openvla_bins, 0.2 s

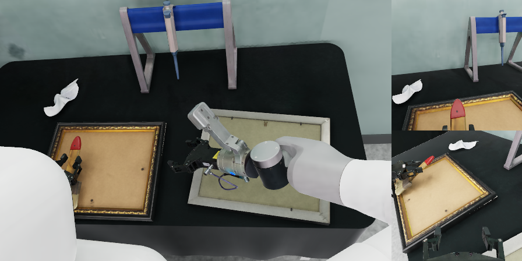R -32 58 859, -72 -5 70, 56 -63 53, 68. L -335 82 929, 26 -71 65, 96 13 -24, 36. Camera 875, -14 -51 -85

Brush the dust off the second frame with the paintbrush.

128 128 128 128 128 128 253 130 107 140 128 128 128 0
